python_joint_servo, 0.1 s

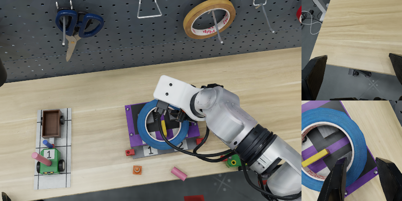R joints -61 -18 38 25 -4 51 37, 349 -26 88, 34 35 -87, 88 -45 16, 36. L joints 3 27 25 23 -10 4 -8, 183 411 44, 69 41 -59, 27 -91 -31, 82. Camera 107 55 787, 35 -3 -94, -10 -100 0
right.servo_j([-1.065, -0.306, 0.658, 0.433, -0.068, 0.897, 0.639])
right.gripper.move(0.036)
left.servo_j([0.044, 0.475, 0.431, 0.401, -0.179, 0.063, -0.133])
left.gripper.move(0.082)

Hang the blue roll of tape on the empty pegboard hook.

right.servo_j([-1.082, -0.302, 0.664, 0.429, -0.074, 0.894, 0.639])
